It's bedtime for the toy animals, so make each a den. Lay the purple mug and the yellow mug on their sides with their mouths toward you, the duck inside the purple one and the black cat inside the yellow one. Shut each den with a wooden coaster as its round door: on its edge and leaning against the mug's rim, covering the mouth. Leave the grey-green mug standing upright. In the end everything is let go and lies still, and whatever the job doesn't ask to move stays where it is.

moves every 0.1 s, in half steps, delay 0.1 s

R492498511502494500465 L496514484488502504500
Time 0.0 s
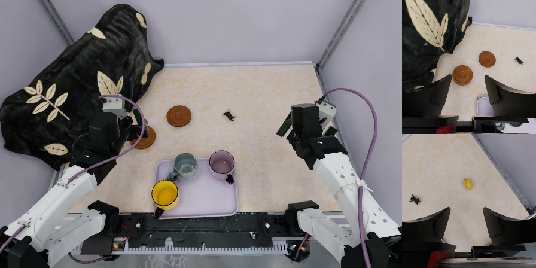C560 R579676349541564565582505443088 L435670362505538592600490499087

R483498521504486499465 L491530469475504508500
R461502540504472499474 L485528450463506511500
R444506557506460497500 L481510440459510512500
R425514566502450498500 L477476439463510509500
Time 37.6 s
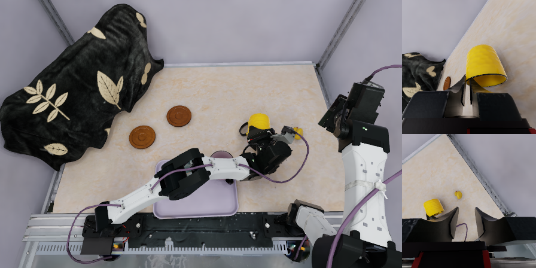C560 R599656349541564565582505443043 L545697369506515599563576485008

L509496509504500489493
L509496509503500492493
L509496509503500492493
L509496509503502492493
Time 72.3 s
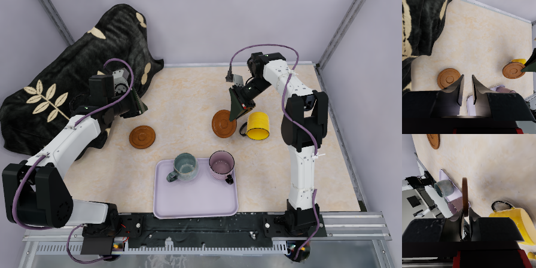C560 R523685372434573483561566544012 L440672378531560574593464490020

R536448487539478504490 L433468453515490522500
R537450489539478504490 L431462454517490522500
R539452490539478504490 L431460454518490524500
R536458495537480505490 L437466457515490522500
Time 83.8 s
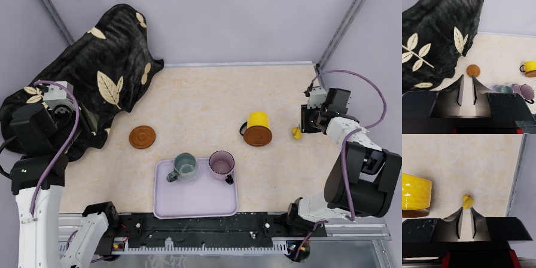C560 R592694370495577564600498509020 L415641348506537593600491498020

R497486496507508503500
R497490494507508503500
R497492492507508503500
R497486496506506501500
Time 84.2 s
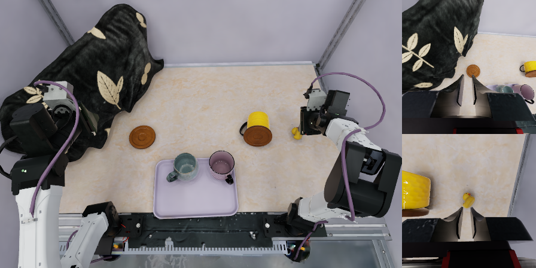C560 R591696368495578562600499509020 L415641348506537593600491498020

R500480502508506501500
R501474508510506501500
R501474508510506501500
R501474508510506501500
R501474508510506501500
R501474506510506501500
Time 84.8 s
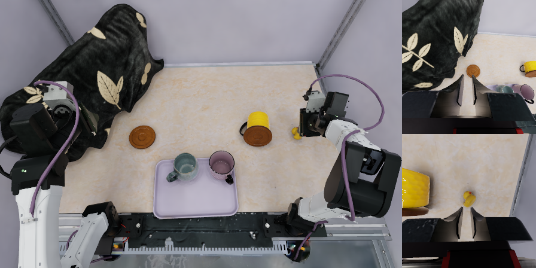C560 R591697367495579562600500509020 L415641348506537593600491498020

R501478506508504499500
R501488504506504499500
R500500500
R500506498
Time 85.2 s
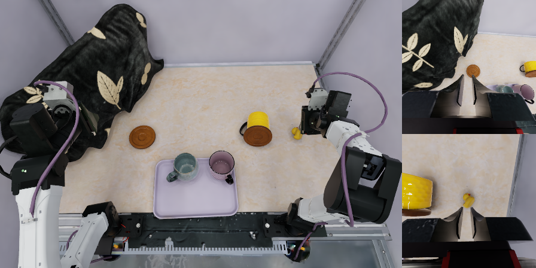C560 R591694368497575566600499506020 L415641348506537593600491498020

R500504498
hold
hold
R500502500498498500540
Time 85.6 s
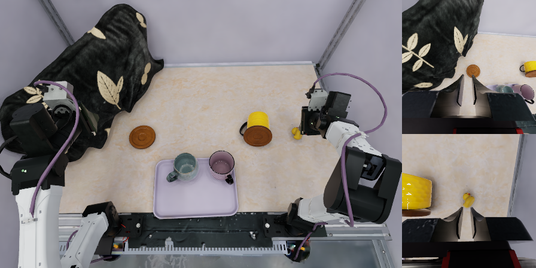C560 R591694368497576565600499505020 L415641348506537593600491498020

R500500500500498500540
R500500500500498500536
R498502500498498500508
R498502500498498500505
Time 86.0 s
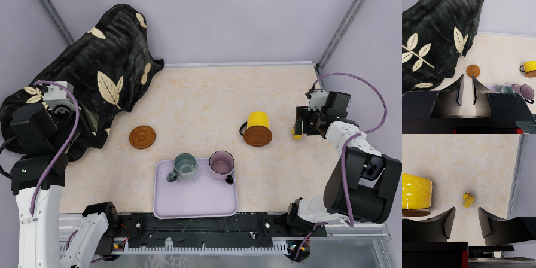C560 R591694368497576565600499505063 L415641348506537593600491498020

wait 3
R507500517508502499500
R515500536516506496500
R516526540516510496500
R513550536514512496500
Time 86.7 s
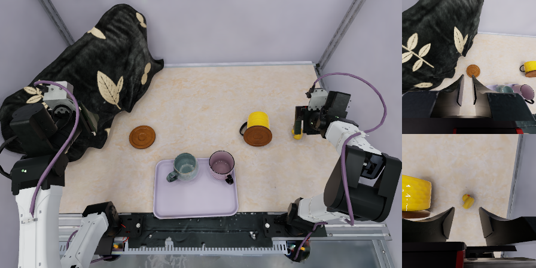C560 R592694370498574567600498505065 L415641348506537593600491498020

R509550521508512499500
R501552508502508500500
R497536505502506502500
R494536503500504502500
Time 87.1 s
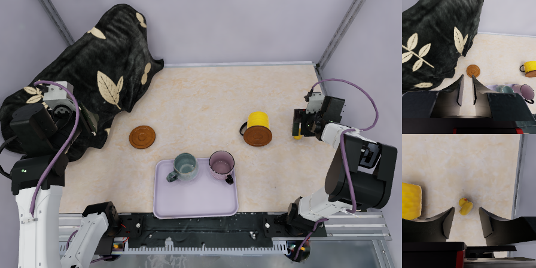C560 R594702372501574568600498501065 L415641348506537593600491498020

R489540496
R489532496
R492526499
R494520503
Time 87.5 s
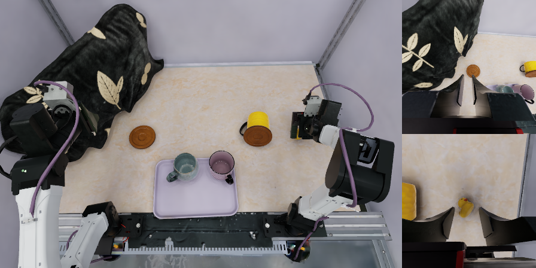C560 R593707371500575566600499501065 L415641348506537593600491498020

R495520505
R492524499498502500500
R491524495
R489524494496502503500
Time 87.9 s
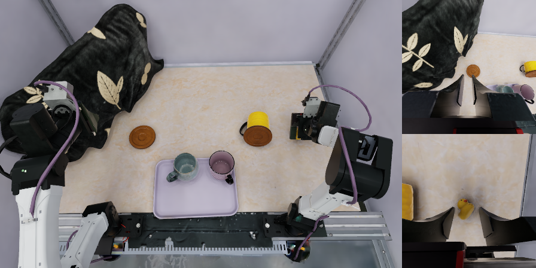C560 R593709372500575567600499501065 L415641348506537593600491498020

R491520493
R491516495
R491512495
R492508497
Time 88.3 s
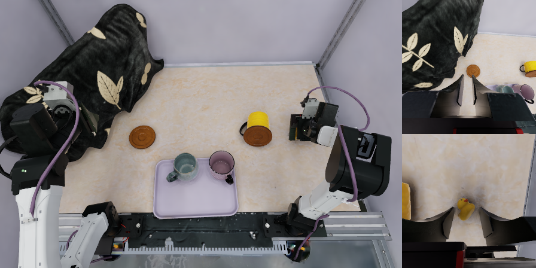C560 R593711371500576566600499501065 L415641348506537593600491498020

R491508495
R492508497
R493508497
R496504499
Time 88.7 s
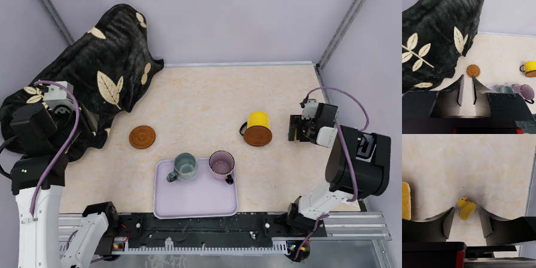C560 R592712371500576565600500500065 L415641348506537593600491498020

hold
hold
hold
hold
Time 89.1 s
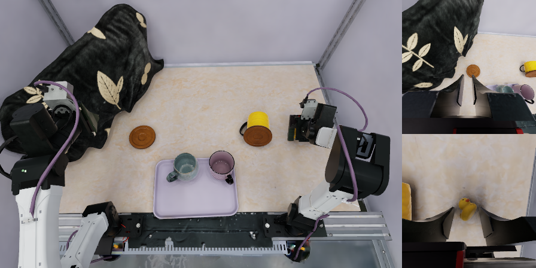C560 R592712371500575566600500500066 L415641348506537593600491498020

R500502498498498500460
R500502498498498500460
R500502498498498500460
R500502498496498501465
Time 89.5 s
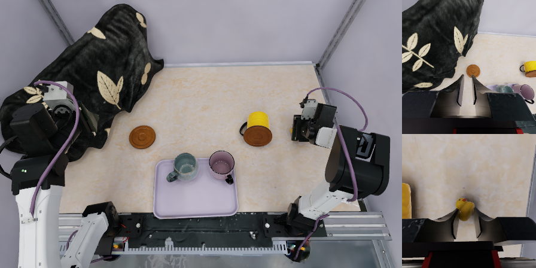C560 R592712371501575566600500500034 L415641348506537593600491498020

R500502498498498500469
R500502498498498500469
R500502498498498500469
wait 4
R496502488492500501490
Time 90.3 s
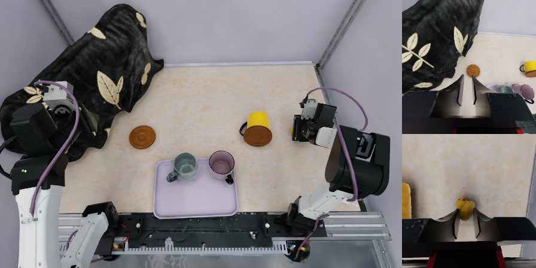C560 R592712371500575566600500500032 L415641348506537593600491498020

R493502481488500504490
R492486473486500504490
R489472469484500504490
R489446469486500504490
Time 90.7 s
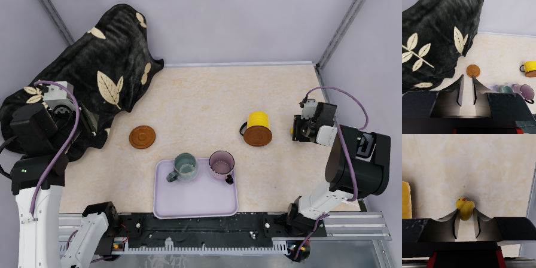C560 R592712370499578563600501500032 L415641348506537593600491498020

R492420475490502503490
R490396471488500500490
R484382462483496494490
R465374457480492491490
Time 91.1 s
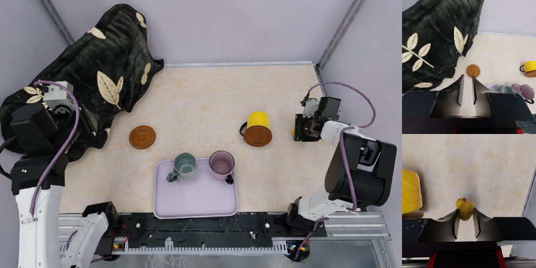C560 R590704365497584554600504500032 L415641348506537593600491498020

R446372451478490487490
R428380448478488487490
R421388445478490485490
R423412443480494487490
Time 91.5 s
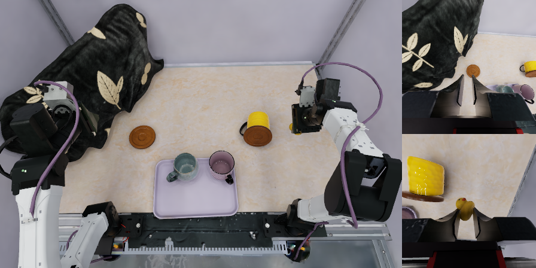C560 R580686361495589546599500510032 L415641348506537593600491498020

R429432442482500488490
R438446448486504490490
R438452452491504491490
R436452461495504493490
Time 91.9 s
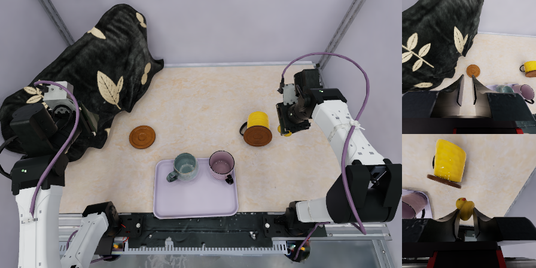C560 R567678353495594535598498519032 L415641348506537593600491498020

R434454465497502492490
R430460466497502494490
R429468468497502494490
R427476468495502495490
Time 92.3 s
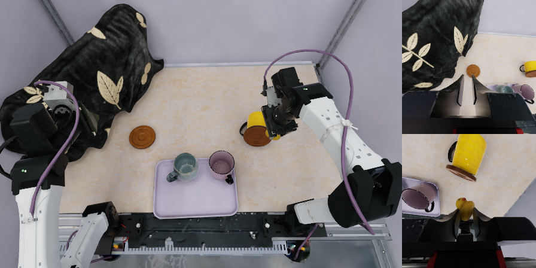C560 R554673347495596529597497526032 L415641348506537593600491498020

R425488469493500495490
R425492471493500495490
R423496471493498495490
R449492481
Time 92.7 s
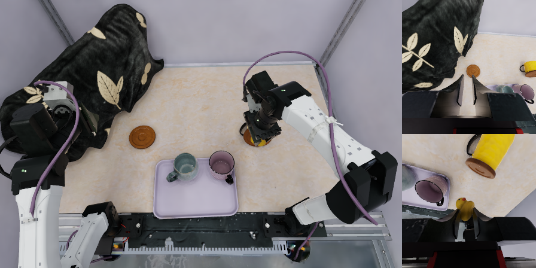C560 R541673341495598521594498534032 L415641348506537593600491498020

R447496483498502498490
R445502482496500499490
R428506476494494499490
R439504483
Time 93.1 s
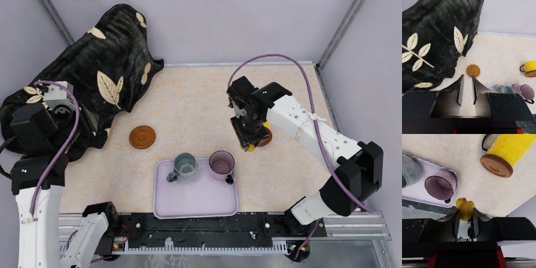C560 R532675337496599514592498539031 L415641348506537593600491498020

R441510482494494501490
R445510484494496503490
R443514484492492503490
R445514482492492503490
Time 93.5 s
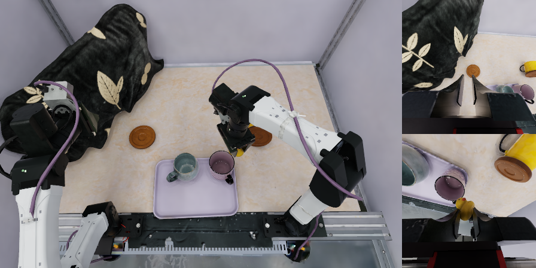C560 R523678334497600509589499545031 L415641348506537593600491498020

R452510487495494505490
R460506492499498504490
R469504494500498502490
R473504498
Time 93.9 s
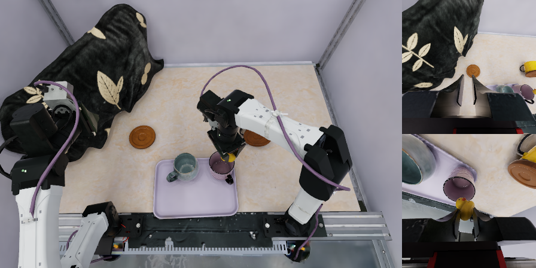C560 R517682331498600502586501551031 L415641348506537593600491498020

R476504500502500502490
R478502501502500502490
R476502501502500502490
R476502501
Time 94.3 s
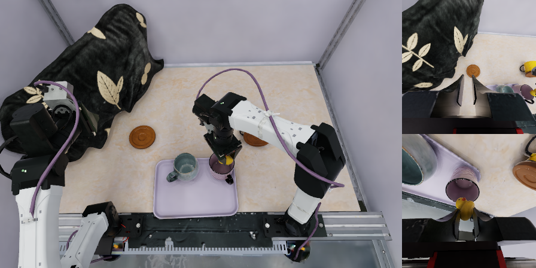C560 R516684330500600500585500553031 L415641348506537593600491498020

R480498503
R484494504505502503490
R487492506507504503490
R487490506507504503490
